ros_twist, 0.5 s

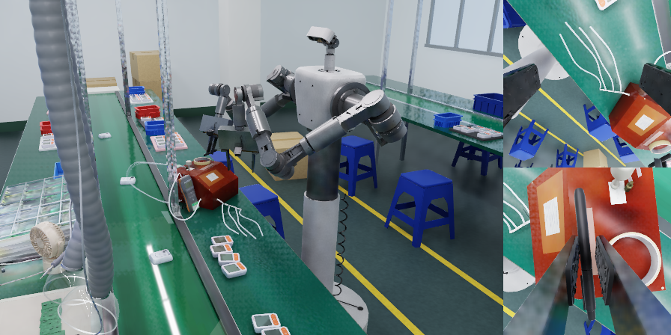R 387 -456 235, 34 24 -91, 57 -82 0, 14. L 379 -3 302, -7 -12 -99, 84 -54 0, 93. Camera 952 1674 949, -33 -88 -34, -94 35 0

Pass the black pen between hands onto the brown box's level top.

right_twist: {linear: {x: 0.039, y: 0.027, z: -0.099}, angular: {x: 0.00, y: 0.00, z: 0.00}}
right_gripper: {position: 0.000}
left_twist: {linear: {x: 0.000, y: 0.000, z: 0.000}, angular: {x: 0.00, y: 0.00, z: 0.00}}
left_gripper: {position: 0.094}
